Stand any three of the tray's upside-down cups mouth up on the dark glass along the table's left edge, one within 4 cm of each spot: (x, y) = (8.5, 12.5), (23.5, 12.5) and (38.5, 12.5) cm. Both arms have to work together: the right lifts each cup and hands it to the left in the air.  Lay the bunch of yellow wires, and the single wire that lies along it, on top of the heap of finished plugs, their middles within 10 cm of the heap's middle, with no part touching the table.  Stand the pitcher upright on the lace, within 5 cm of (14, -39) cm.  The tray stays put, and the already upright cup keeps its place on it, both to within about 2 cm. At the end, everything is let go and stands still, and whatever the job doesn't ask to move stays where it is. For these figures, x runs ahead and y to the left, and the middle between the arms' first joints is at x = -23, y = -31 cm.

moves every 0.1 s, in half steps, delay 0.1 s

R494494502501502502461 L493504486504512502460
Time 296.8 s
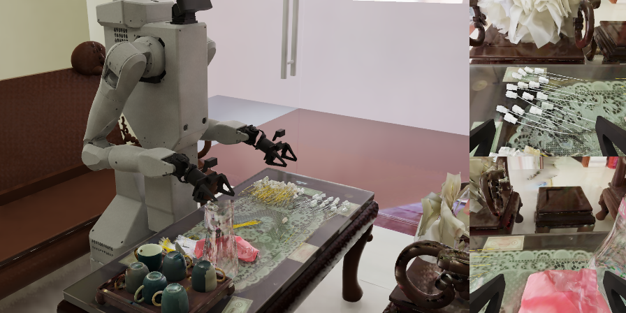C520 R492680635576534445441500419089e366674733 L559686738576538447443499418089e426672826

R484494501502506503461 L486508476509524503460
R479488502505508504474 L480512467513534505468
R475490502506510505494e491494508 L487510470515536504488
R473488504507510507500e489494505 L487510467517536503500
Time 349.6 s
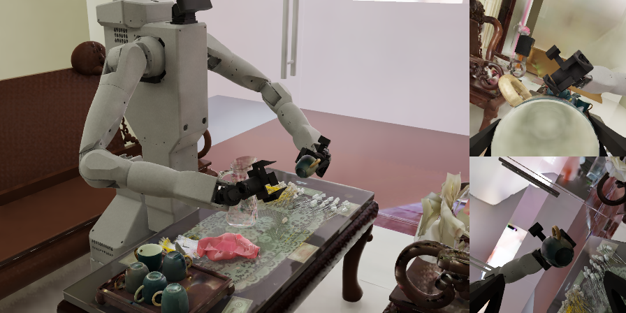C520 R537661642581492558535586464090e388654637 L567668685459482410417465545074e545638825

R438520448481506525500 L547508558522500483490
R443516452481504522500 L546506553519500482490
R443512449480506521500 L546508553520498484490e503472537
R441514449480506524500 L544512554522498483490e502474535
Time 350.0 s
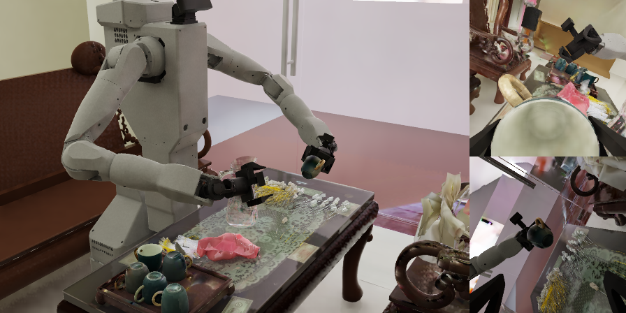C520 R526663633583510555522585452090e377645631 L574672696458501409414468540074e547631833

R442514457481506522500 L539514553521500485490
R440520451481506522500 L538518556521500485490
R441518449480506521500 L543514556523500484490
R439518450481506522500e455424470 L546508553520500484490
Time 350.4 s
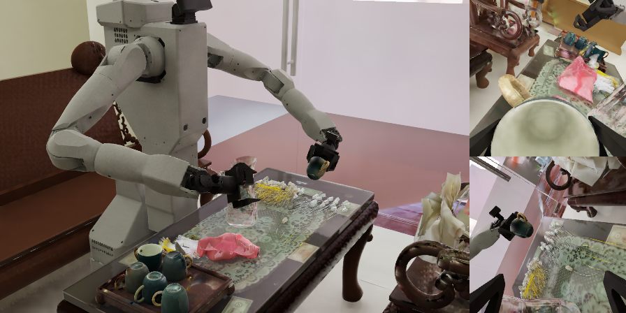C520 R516664624583527549509580440090e368634626 L581677706459520411411470535074e548626839

R438518445481506522500e456420472 L548506552520500484490
R436516442479506522500 L546508553520498484490
R441514441479506519500 L543510553520500484490
R440516447482506520500 L544510554520500484490
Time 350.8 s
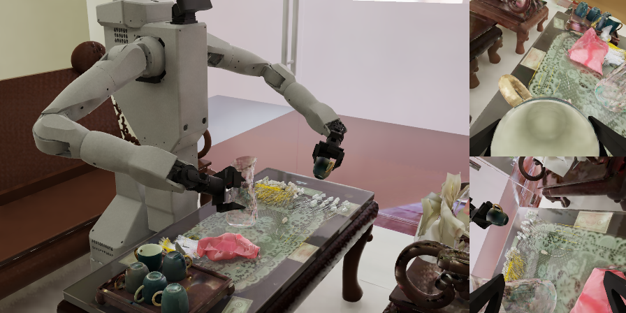C520 R506666614580544542497572431090e360621621 L588681716461537416408475531074e549621843

R437524446483506521500 L544510554523500484490e498484518
R438524448482506520500 L546510553521498485490e497486517
R438522448482506520500 L543514556521498485490
R437522446482506520500 L539520558523500484490
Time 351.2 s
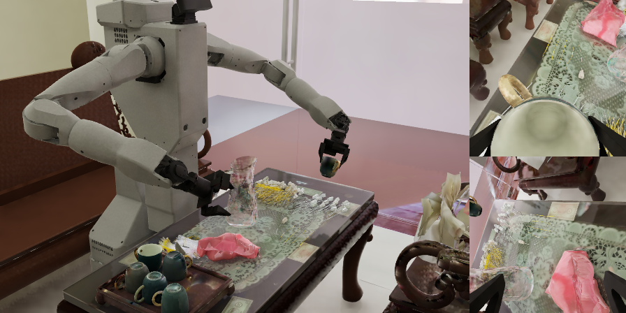C520 R495669604575557533486563424090e355609619 L596683726466553422406480527074e549617846

R438522445482506520500 L543516556523500484490
R437524444484506518500 L547506551520500484490
R437524444484506518500 L549506554520500484490
R437524444484506518500 L546508553520498484490
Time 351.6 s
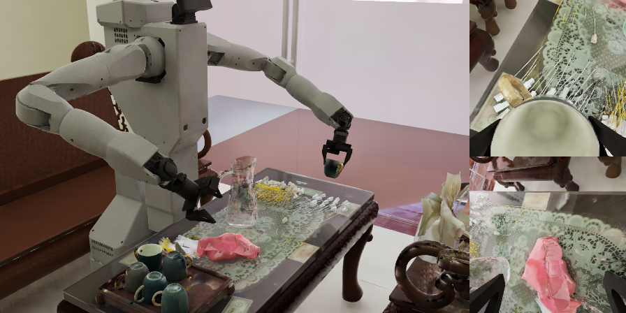C520 R485671595570567525478553418090e351598617 L603689736472569433404485525074e549614848

R435526440482506520500 L546512556521498485490
R433526441484506518500 L545512559523500484490
R436526445484506518500 L543510553520500484490
R436526442484506518500 L545514552520500484490e498500504
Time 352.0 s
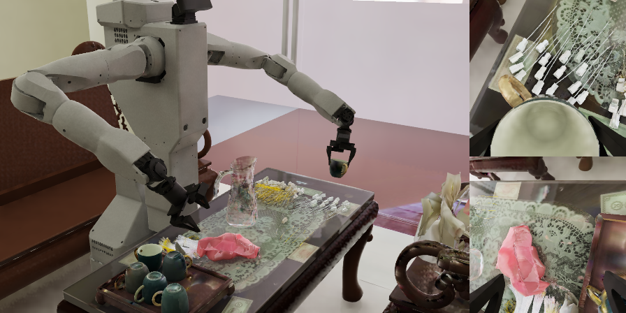C520 R474675586563577515470541414090e349589617 L610693747479581445403491524074e549612849

R436524442484504516500 L545522552521498485490e498504501
R437524444484506516500 L539530551520498486490
R434526443485506517500 L522548539516500492490
R437524444485506517500 L517550525510500493490
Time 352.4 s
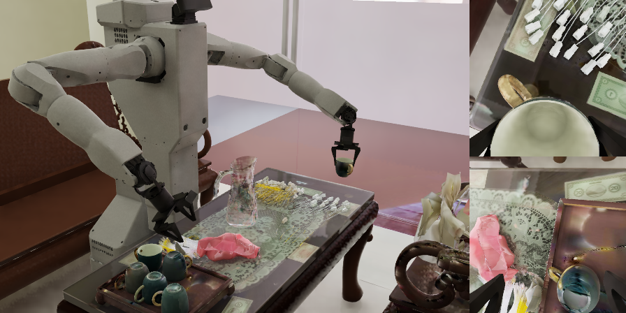C520 R464679576555583505464529411090e348583617 L618698758488590457402497522074e549612849

R437524444484506516500 L516550509505500494490
R436524445484506516500 L507556503
R436524445485504517500 L500558500
R440522447487504516500 L499552496
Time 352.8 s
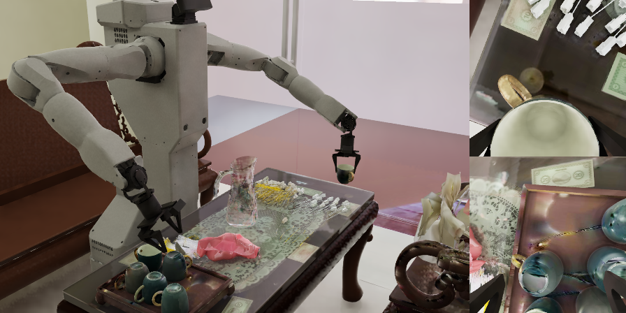C520 R453683567547588496459518410090e348579617 L620708761491592461402500522074e549615847

R458516463491504511500 L502534499
R464516472492504510500 L502520499
R465514470493504507500 L504508499
R465514470493504507500 L503506498
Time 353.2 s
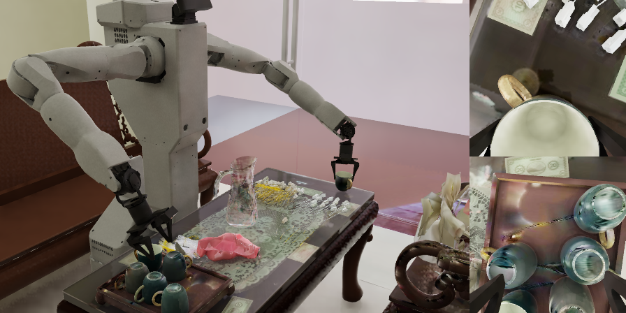C520 R447685560542590490457510410090e348578617 L619715760490592461402499522074e549618844

R466514472494502509500 L503506501
R474510479493502507500 L504506499
R476510483495502506500 L503504498
R480508485496502505500 L502506499
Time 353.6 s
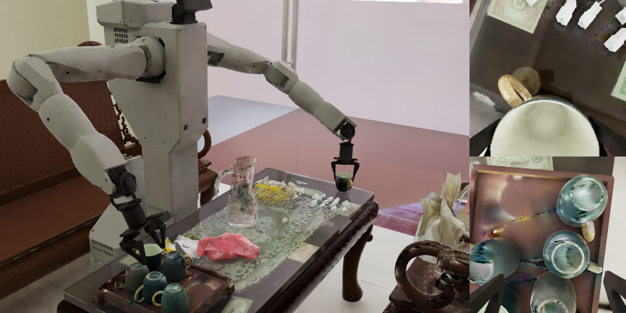C520 R443687556539591486456505411090e348578617 L620716761491591461402499522074e549618844

R478508486496502505500 L502508499
R477508484496502505500 L502508499
R478510486497502507500 L502506499
R484506487496502505500 L500506500
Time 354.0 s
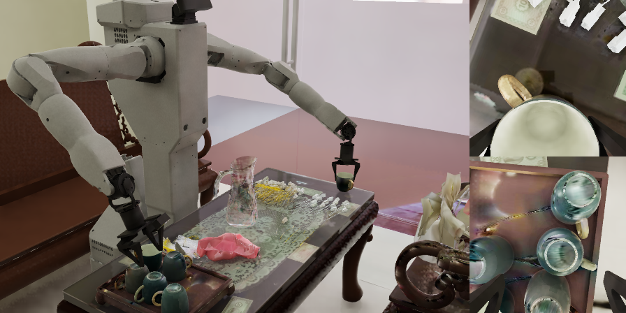C520 R441688555537591484455503411090e348578617 L621716760491591460402500522074e549619843

R487506492 L500504500e496510498
R489504495
R492504496 L496506501
R492504496 L495506503
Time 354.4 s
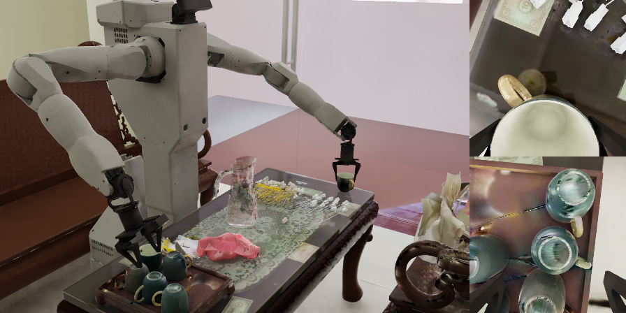C520 R440688554536592483455502411090e348578617 L621716760492591460402501522074e549620843

R489504495
R493504497
R494502499
hold
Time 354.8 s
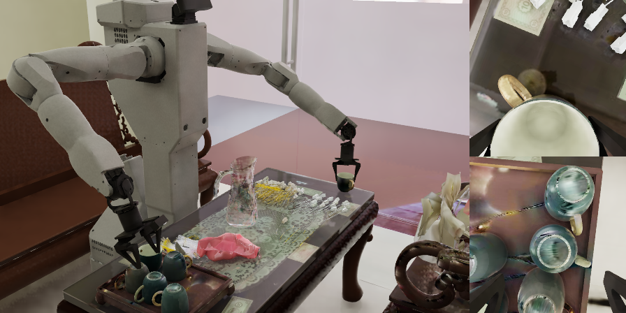C520 R439689554536592483455501411090e348578617 L621716760492591460402501522074e549620843

hold
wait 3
R523500480500504500500
R542500462500506500500
R551502458501508497500
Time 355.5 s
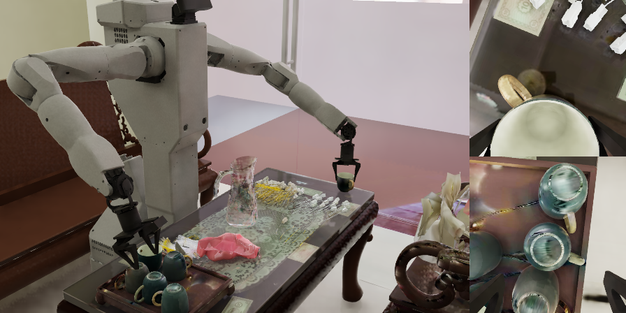C520 R439688550533593481453499411090e348580617 L621716760492591460402501522074e549620843

R546510476504508495500
R536512482503506498500
R531504481
R529498482501504497500
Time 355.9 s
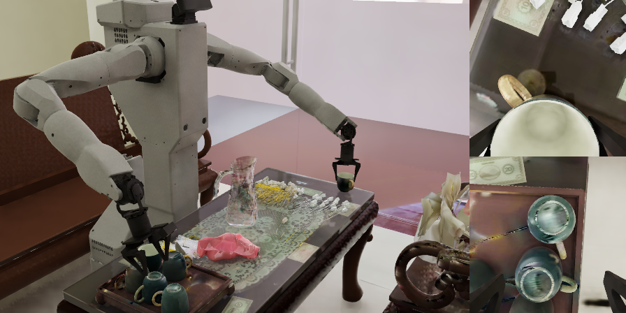C520 R446689544532592480450499414090e350596617 L621716760492591460402501522074e549620843

R527494486
R521496488
R517498489502502499500
R517498489
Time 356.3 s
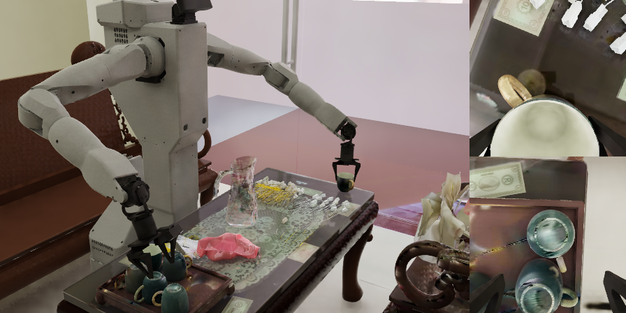C520 R450689541533592479448499414090e353603618 L621716760492591460402501522074e549620843

R519500492
R518500495501502497500e515504494
R512500497e508496494
R509492496
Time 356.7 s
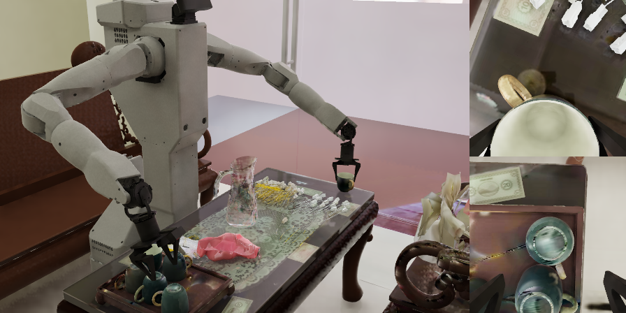C520 R452690541533593481448501415090e355605617 L621716760492591460402501522074e549620843

R510482490
R504488492
R503494498
hold
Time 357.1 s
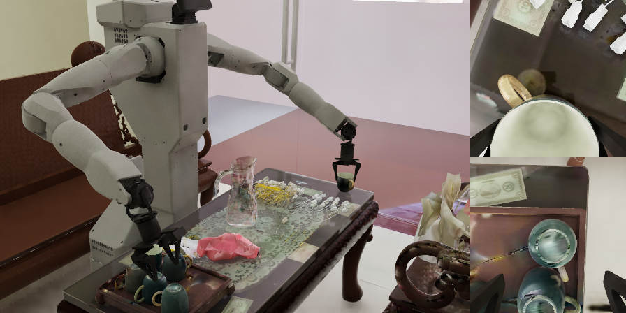C520 R453690540533592480447501415090e356605617 L621716760492591460402501522074e549620843

hold
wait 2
R507524495500492500500 L500500500500500500516
R513546494500486500500 L500500500500500500516
R518560488500488500500 L500500500500500500515
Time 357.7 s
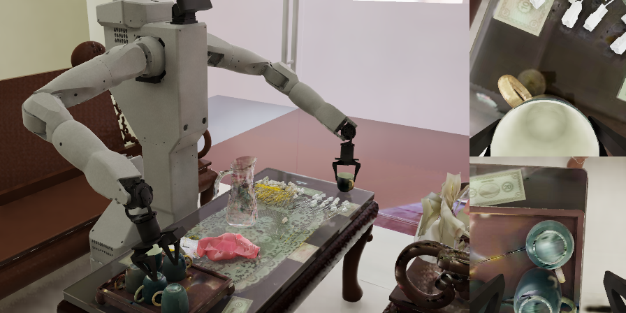C520 R453690538533592480450499413090e357607617 L621716760491591460402501522080e549620843

R526570502503492498500
R524566503 L506478501
R521560498 L503458501
R517546496 L503440501
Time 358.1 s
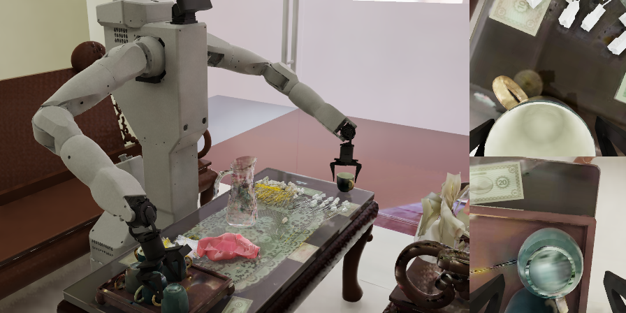C520 R456705537535592483454500411090e363617618 L619716759490591461403499523088e549619844

R514536495 L511426505
R510520500500498500460e514502495 L511420502497498499500
R504508499500500500460e507492493 L505422497496498501500
R504496499500500500460 L486438480489500505500
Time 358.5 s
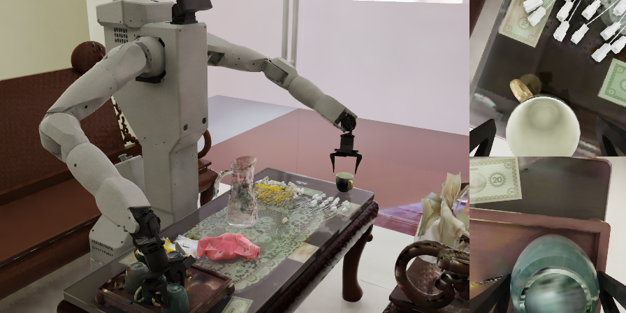C520 R458710538535592483455501411073e367620618 L619704759490591460403499522089e549615847

R501492494500500500460 L476448468484500508500
R501468494500500500460 L469464461482498512500
R509436492500500500460 L465476459480498514500
R509440489 L477492477488500508500
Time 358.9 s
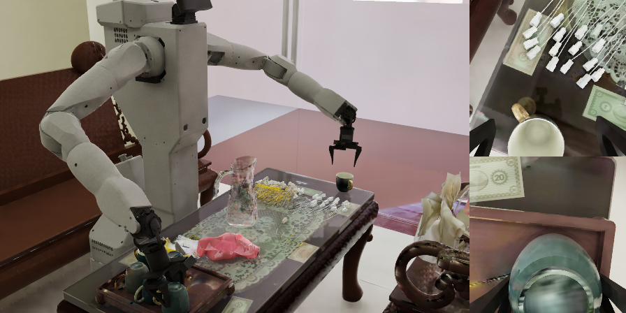C520 R458709538534593484455501411070e367619617 L615694751485585450402495521089e549613849

R508432487 L479496480490500507500e492516503
R502432496 L479490476488500508500e493516500
R502428503 L475494474487500509500
R506422501 L465498470488502511500
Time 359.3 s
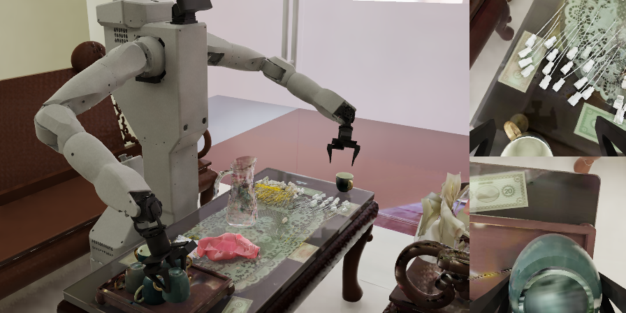C520 R459696537534593484454501411070e364613616 L612691747481580443403492521089e548615850

R509420506501500497490 L468492464485500510500
R513424513502498496490e482450491 L474486465485500510500
R524446532508496490490e485460493 L475486466486500507500
R538458545513496487490 L475488466486500507500
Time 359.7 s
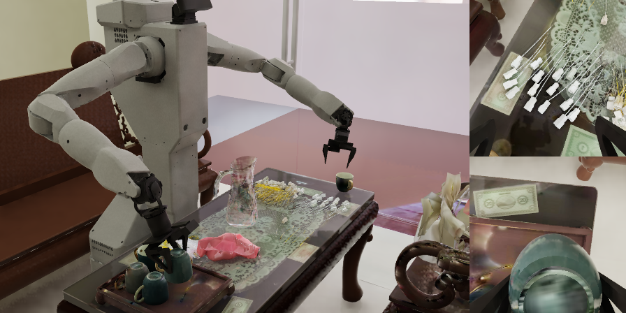C520 R461683539536592486455504411070e361606614 L605690741475573436403486522089e547617849

R547468555513496484490 L473488468487500509500
R545486562514496485490 L473490468487500509500
R546490568515494487490 L474488465485500510500
R542490561515496487490 L475490466484500508500
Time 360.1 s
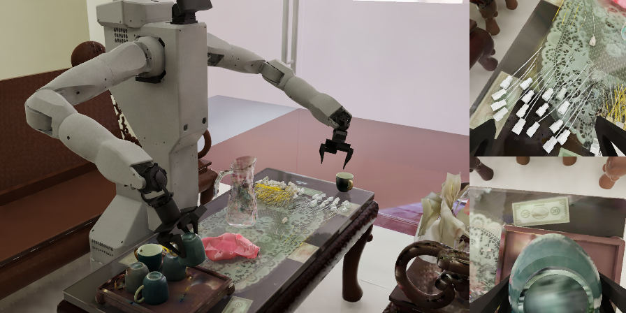C520 R470678551546589497458518411070e360603614 L600687734470564429405481523089e546619849

R545486562517496486490 L475492466486500507500
R548482564516496484490 L473492468487500509500
R547486562514496485490 L474490465485498510500
R548488564516494484490 L474488465485498510500e490526492
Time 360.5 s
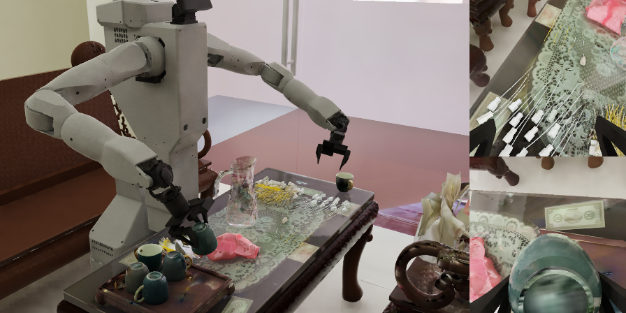C520 R477675561553585505461530413070e359603615 L595686729467556424406478525089e546621848

R547488565516494484490e505498497 L472490466485500510500e489528491
R550484565516496484490e507498495 L470496467487500509500
R554478565516494484490 L469500468487500509500
R558470560514496481490 L470494467485500510500
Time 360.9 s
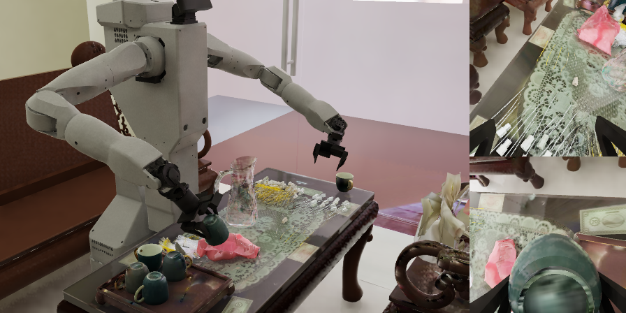C520 R485674574560579516467543416070e360604614 L590684722464546419407474526089e544625846

R553478560515496483490 L475490466485500510500
R549488568518494483490 L475490466486500507500
R548492567518494483490 L475492466486498507500
R551490572518496483490 L475492466485498510500
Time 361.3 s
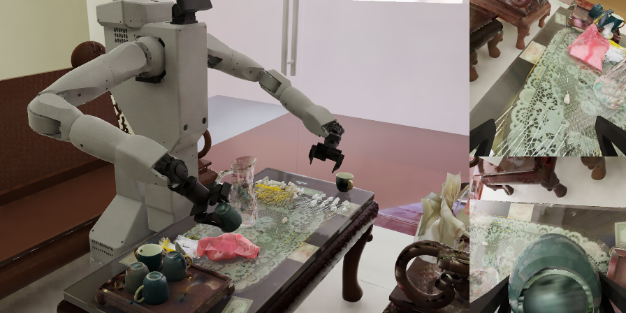C520 R494670583567570524474553419070e361606614 L585683716462536415409471529089e543629844

R552490573519494485490 L475494466485500510500
R551490572518494483490 L474492465485500510500
R552488566518496483490 L474490465485500510500
R551488572518496483490 L476492468485498510500
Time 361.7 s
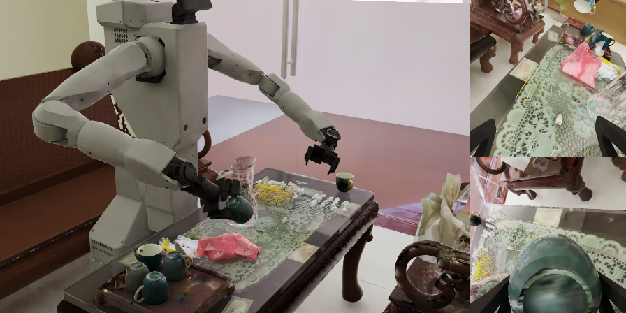C520 R503669596573560533481564425070e364611615 L580681709460525412411467531089e542633841

R551490572518494483490e523526501 L474494469486498507500e484534484
R550490570518494483490e526526502 L476494468486498507500e483534482
R552484566518494483490 L470498467485500510500
R555480567518496480490 L467500467486500512500
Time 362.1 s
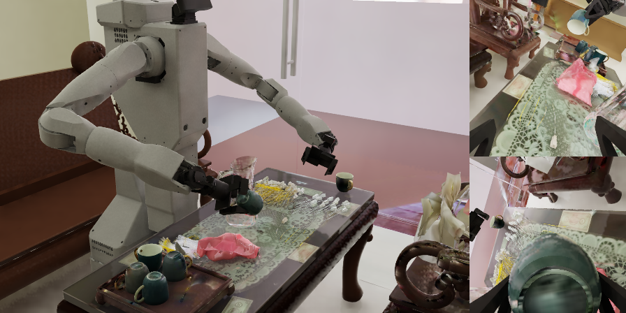C520 R512669610577548542490574433070e369618616 L575679703460512409413465534089e539639838

R555482569518496480490 L472496466485500510500
R551488574519494482490 L476496468487500509500
R550492573519494482490 L477492467487498509500
R550492573519494482490 L477492467485498510500
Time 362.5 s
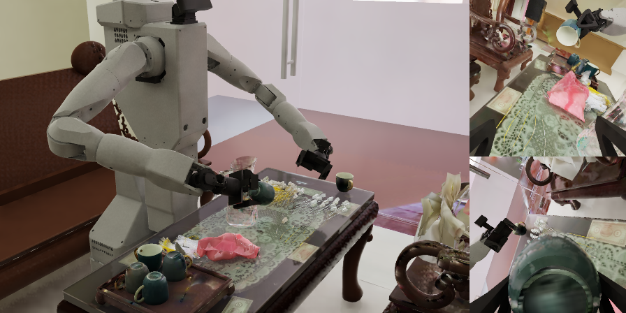C520 R522666621581534548501581442070e374625618 L569678696459501409415462537089e537644834

R548494571519494482490 L476492468485498510500
R550492570519496482490 L475496466485500510500
R549492568519496485490 L475494466485500510500e476536473
R547494569519494485490 L477494467485498510500e475536471
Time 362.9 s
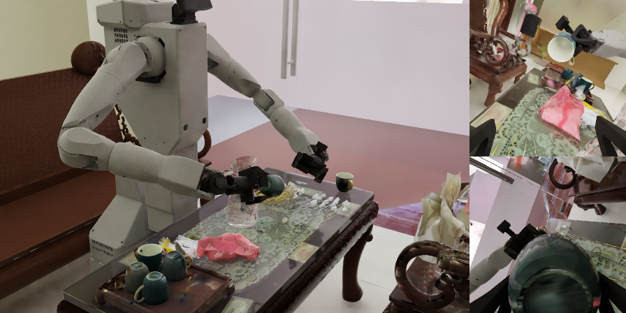C520 R529666632582522553510586450070e379633621 L565677691460491409418460540089e534649830

R549494568519494482490 L473496468485498510500
R549492568519496482490e545560537 L469500468487500509500
R550494570518496483490e545562542 L473498468487498509500
R550492573519494482490 L476494468485498510500
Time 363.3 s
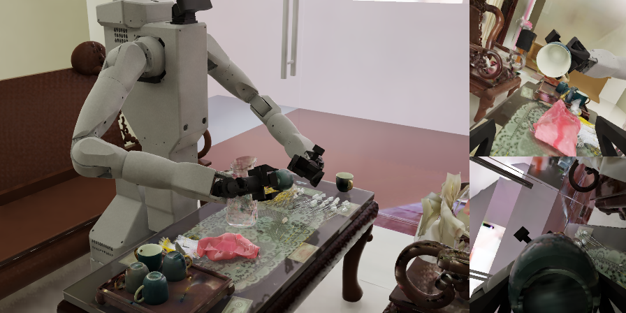C520 R538665644582508556519589460070e387643626 L560676685461480410420459544089e530655824

R543498570519494485490 L477496470487500509500
R529494546512498489490 L485498479492500506500
R524490532509498489490 L490496482493498505500
R521490531509498489490 L493494486491498504500
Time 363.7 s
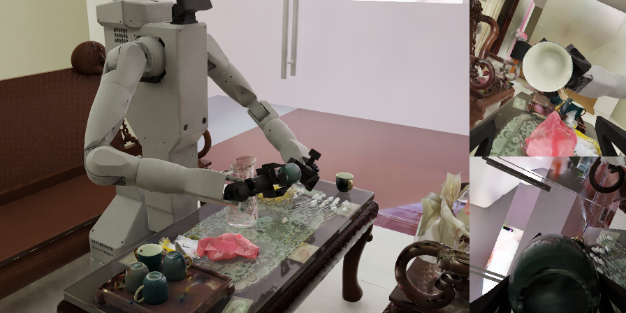C520 R545666655581496559528591469070e395651633 L555676679462472412422458547089e527659819

R523492530509498492490 L494496487492498506500
R521494531507498493490 L495500489495498503500
R516490530507496493490 L492498488495498503500
R514490520507498493490 L497496492
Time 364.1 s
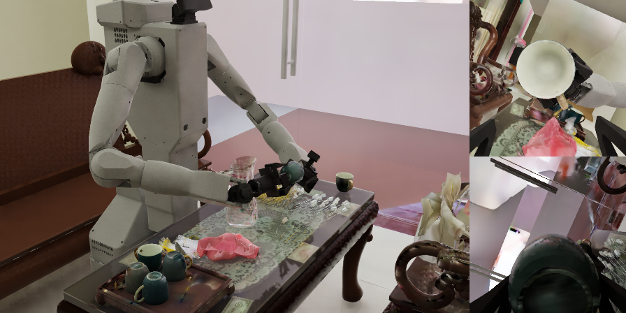C520 R548666659580490559531591473070e398654635 L554676678464467413423458548089e526661817

R513490515505498494490e515516519 L497496492497500502500
R513490515505498494490 L498496494496500501500e489510491
R512490521505498494490 L498496494e488510489
R509494523505498494490 L495498493497498502500
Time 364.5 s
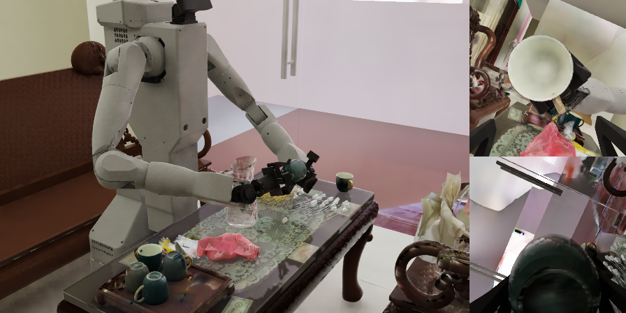C520 R551665661580487559533591475070e400656638 L554674676465464414423458549089e524662815

R505496514 L495502496
R503496508
R501494504
R501492504
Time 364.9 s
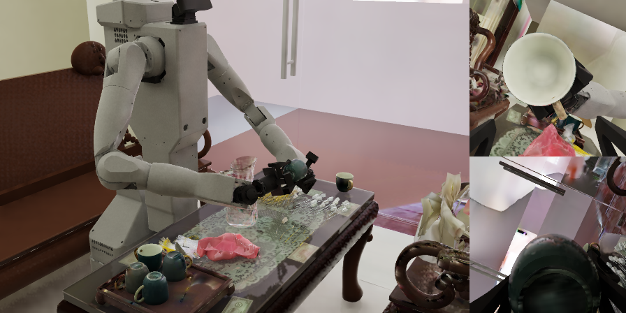C520 R552666662580485559534591476070e401657639 L552675675465463414424458549089e523663814

R499492506
R501492504
R501494504
R501494504
R499496503
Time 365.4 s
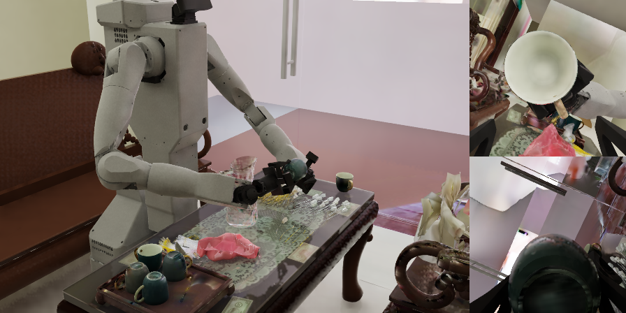C520 R552665663579484559535591477070e401657639 L553675675465463414424458549089e523663814

hold
hold
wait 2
L503484486
L502470472
